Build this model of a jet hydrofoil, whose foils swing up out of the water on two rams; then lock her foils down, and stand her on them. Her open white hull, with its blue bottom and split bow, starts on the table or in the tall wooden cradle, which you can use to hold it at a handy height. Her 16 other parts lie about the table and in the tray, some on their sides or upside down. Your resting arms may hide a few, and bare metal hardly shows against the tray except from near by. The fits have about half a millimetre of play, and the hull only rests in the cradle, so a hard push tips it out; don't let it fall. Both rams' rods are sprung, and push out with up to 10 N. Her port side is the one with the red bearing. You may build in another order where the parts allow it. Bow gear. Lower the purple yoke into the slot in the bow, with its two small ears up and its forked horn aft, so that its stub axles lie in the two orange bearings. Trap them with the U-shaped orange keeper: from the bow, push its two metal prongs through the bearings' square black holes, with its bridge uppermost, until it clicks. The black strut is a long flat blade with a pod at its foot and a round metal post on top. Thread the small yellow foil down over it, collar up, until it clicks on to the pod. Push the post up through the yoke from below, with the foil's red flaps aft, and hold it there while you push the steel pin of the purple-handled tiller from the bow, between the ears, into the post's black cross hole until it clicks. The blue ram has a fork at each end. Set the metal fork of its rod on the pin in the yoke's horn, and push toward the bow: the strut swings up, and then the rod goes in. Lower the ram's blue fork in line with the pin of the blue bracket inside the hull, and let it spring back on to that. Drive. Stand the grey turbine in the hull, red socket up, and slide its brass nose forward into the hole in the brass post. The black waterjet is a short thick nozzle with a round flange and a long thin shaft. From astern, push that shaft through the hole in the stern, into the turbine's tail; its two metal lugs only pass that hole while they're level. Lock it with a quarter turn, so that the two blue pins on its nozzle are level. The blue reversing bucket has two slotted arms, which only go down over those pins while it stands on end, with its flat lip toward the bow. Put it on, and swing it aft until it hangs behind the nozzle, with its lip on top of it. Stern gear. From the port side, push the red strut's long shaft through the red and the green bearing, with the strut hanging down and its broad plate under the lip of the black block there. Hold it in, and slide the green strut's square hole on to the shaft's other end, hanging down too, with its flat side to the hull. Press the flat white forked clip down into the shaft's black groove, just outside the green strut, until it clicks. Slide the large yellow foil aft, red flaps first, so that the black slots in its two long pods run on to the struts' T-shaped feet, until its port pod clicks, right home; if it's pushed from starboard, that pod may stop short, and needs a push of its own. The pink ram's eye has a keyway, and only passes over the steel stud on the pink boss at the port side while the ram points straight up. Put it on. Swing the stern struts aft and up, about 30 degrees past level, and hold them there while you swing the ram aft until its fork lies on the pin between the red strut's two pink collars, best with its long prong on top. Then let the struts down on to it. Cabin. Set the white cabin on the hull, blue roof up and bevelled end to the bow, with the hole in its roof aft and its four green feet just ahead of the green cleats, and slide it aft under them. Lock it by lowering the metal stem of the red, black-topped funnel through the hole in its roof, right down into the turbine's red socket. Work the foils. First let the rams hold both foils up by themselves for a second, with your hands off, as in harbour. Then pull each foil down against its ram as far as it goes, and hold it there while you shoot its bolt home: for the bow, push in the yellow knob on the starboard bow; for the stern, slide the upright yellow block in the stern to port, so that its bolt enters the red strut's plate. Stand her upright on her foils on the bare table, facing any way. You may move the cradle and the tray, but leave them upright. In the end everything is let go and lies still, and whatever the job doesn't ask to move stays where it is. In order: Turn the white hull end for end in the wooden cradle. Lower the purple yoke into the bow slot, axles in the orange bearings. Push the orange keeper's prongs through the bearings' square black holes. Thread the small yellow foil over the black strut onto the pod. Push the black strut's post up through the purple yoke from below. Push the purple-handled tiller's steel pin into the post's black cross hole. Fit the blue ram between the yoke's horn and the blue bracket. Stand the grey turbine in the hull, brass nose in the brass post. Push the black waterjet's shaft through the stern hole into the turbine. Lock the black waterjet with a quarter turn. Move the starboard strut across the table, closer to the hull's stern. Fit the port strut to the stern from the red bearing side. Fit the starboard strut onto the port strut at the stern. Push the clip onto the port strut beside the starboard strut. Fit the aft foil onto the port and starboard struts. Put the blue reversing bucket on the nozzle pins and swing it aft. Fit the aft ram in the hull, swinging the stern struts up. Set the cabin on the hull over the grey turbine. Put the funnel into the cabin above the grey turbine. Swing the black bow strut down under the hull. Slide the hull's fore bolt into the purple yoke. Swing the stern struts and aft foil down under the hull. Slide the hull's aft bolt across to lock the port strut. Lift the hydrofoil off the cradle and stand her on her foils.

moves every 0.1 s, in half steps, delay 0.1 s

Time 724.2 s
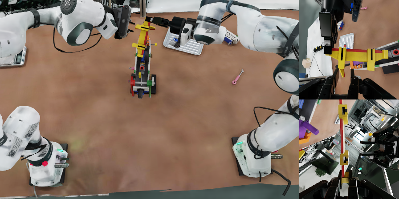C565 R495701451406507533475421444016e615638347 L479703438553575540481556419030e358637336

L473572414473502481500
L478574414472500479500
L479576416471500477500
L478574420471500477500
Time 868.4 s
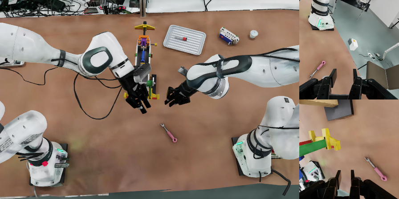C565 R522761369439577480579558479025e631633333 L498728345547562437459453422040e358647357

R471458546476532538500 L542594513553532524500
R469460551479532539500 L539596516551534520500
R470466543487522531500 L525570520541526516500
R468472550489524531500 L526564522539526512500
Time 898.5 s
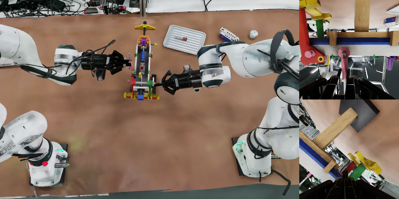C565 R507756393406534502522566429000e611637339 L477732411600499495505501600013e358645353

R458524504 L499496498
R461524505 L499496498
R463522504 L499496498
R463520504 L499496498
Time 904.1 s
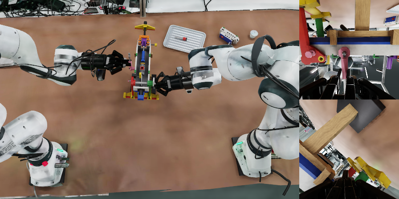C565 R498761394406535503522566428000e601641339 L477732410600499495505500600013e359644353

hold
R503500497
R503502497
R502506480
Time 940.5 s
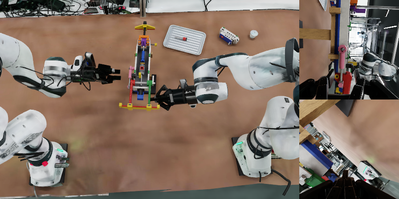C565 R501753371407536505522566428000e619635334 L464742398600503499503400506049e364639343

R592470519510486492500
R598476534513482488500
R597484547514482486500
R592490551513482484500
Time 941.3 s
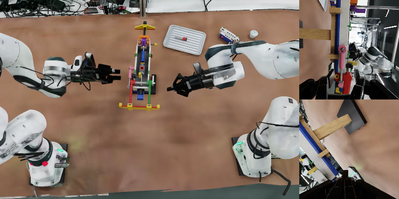C565 R524754386413549497543572446000e633633335 L464742398600503499503400506049e364639343

R575496562514482481500
R572496566516482481500
R572496566516482481500
R570498565516482481500
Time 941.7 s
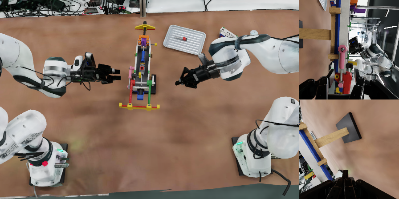C565 R535756396419559493556572459000e635634335 L464742398600503499503400506049e364639343

R568502565516482481500
R568506565514482481500
R567510568513482479500
R567516570512482478500
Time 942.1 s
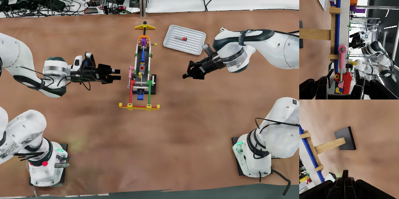C565 R545756406426567492566570473000e636634336 L464741398600503499503400506049e364639343

R568520572514482475500
R567520574514482475500
R567522574514480475500
R569520573516480476500
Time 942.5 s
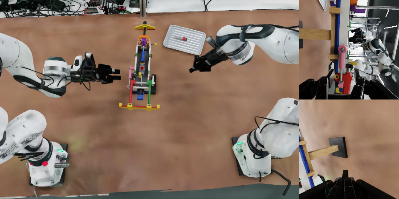C565 R555758417434575492575565486000e634634338 L464741398600503499503400506049e364639343

R571520575516478476500
R572520576518478475500
R572520576518476475500
R573520578518476475500
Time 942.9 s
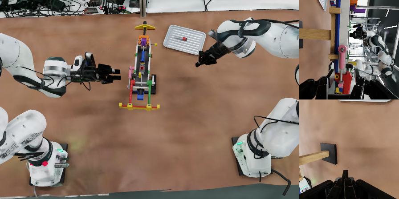C565 R564761427443582494582557499000e630635341 L464741398600503499503400506049e364639343

R575518578518476475500
R575518578518476475500
R575518578518476475500
R575516578518476475500
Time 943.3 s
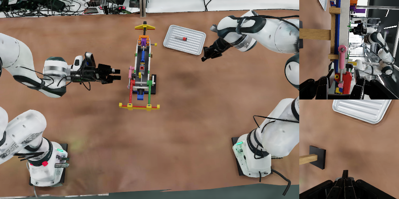C565 R574763438453588497587547514000e625636345 L464741398600503499503400506049e364639343

R575516578518476475500
R576516579518478475500
R578516580520478475500
R579514582520478475500
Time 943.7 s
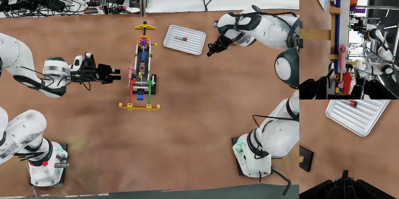C565 R584766448461592501589537527000e620638350 L464741398600503499503400506049e364639343

R580514586522478474500
R579514589524478473500
R579512589523478471500
R579512587523478471500
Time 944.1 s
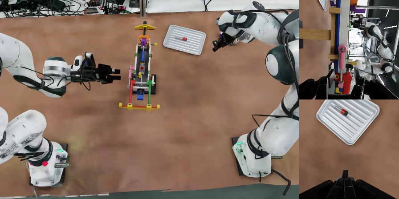C565 R594768459470595507588525540000e616641355 L464741398600503499503400506049e364639343

R577510588523478471500
R577510588524478473500
R577510588524478473500
R577510588522478474500
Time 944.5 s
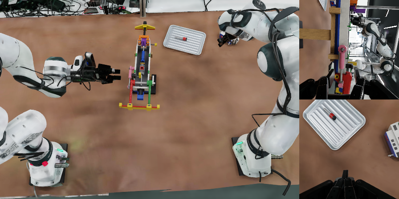C565 R605771470480597515586510551000e612644360 L464741398600503499503400506049e364639343

R575508588522478474500
R574506591522478474500
R572506592524478473500
R569504591524478475500
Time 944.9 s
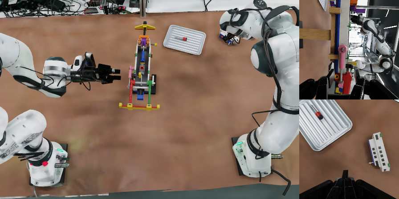C565 R615774481489597522580496560000e610648366 L464741398600503499503400506049e364639343

R567506589522478476500
R561506585521480478500
R551504578520482481500
R542502571517486484500
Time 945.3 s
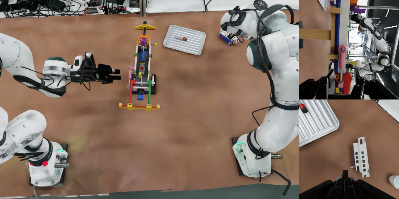C565 R625776491496595530572481567000e610653373 L464741398600503499503400506049e364639343

R526496554515490490500
R514500544510494494500
R504502537509496496500
R501502534507498497500
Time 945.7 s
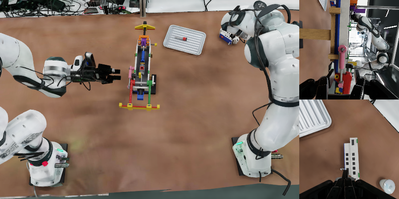C565 R630779496499594534568475569000e610657377 L464741398600503499503400506049e364639343

R503502533507498497500
R505502533507498497500
R505502533507498497500
R504500531507498497500
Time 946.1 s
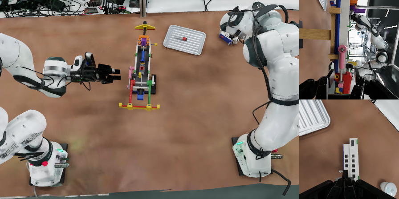C565 R630782498499594534567475570000e610659380 L464741398600503499503400506049e364639343

R504498531507498497500
R502492527507500497500
R502488525507500497500
R501484523507500497500
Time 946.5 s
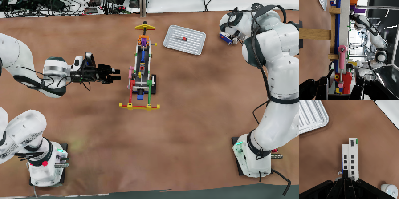C565 R630785499500594534567475570000e610661381 L464741398600503499503400506049e364639343

R500482522508500499500
R499480520508500499500
R501480519508500499500
R501480519507498497500
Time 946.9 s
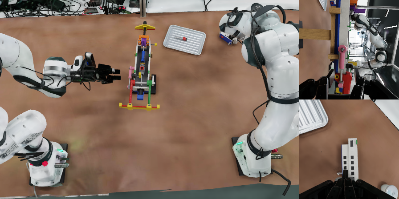C565 R630785499500594535567474570000e610661382 L464741398600503499503400506049e364639343

R501480519507498497500
R500482517507498497500
R500482517506500498500
R500482517506500498500
R500482517506500498500
R502482516506500498500
R502482516506500498500
R502484514506500498500
R503486514
R503486512
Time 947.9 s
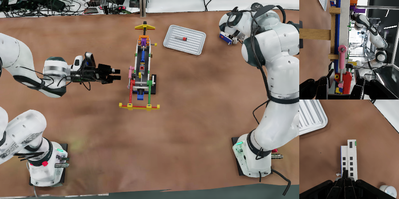C565 R630784500500593536567474570000e610661382 L464741398600503499503400506049e364639343

R503486512
R503486512
R503486512
R503486512
R501488508
R502492506
R503496501
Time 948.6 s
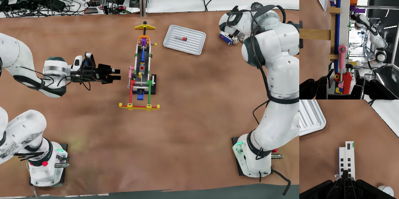C565 R630783502500593537567472569000e610661382 L464741398600503499503400506049e364639343

hold
hold
R502518506500498500540
R503538514500498500540
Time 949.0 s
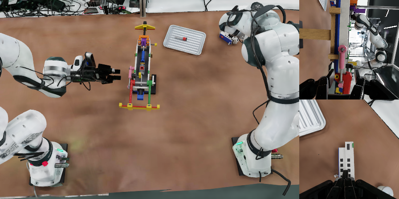C565 R630783502500593537566472569000e610662382 L464741398600503499503400506049e364639343

R503538514500498500540
R503548518500498500540
R500548522502498499540
R498544522502498499533
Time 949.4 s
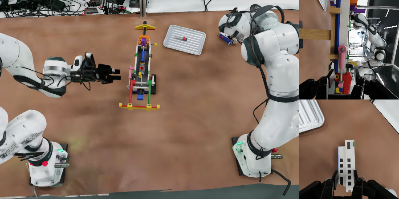C565 R631788503500593537566472570044e611664385 L464741398600503499503400506049e364639343

R496538523502498499521
R498532520501500502508
R497526519
R496520517
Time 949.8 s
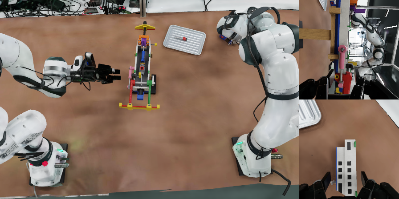C565 R631794505501593537566472570071e611669388 L464741398600503499503400506049e364639343

R497518514
R496518512
R496518512
R496514510
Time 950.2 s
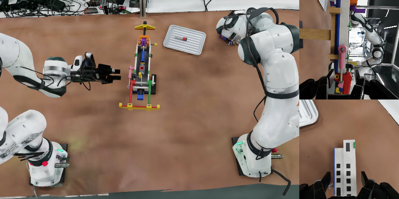C565 R631796506501593537566472570071e611671390 L464741398600503499503400506049e364639343

R495510509
R496506506
R495502504
R497500503
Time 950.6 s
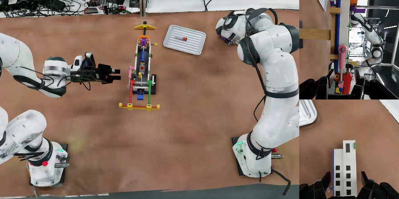C565 R631798507500593537566472570071e611672391 L464741398600503499503400506049e364639343

hold
hold
hold
hold
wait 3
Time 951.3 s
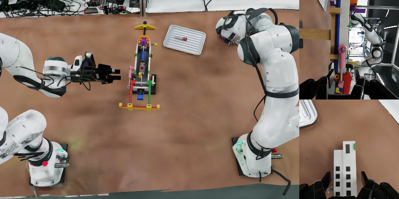C565 R630798507500593537566472570071e612672391 L464741398600503499503400506049e364639343

R500500500500500500460
R500500500500500500460
R500500500500500500460
R500500500500500500460
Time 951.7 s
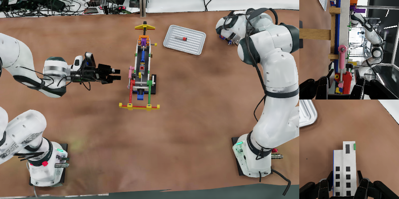C565 R630798507500593537566472570045e612672391 L464741398600503499503400506049e364639343

R500500500500500500460
R500500500500500500460
R500500500500500500460
hold
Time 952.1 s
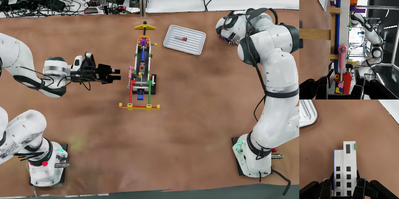C565 R630798507500593537566472570045e612672391 L464741398600503499503400506049e364639343

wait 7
R500496500 L503480523502498504525
R500492500 L507460545500494506525
R500488500 L511442565500490511524
R500488500 L507450555498490512512
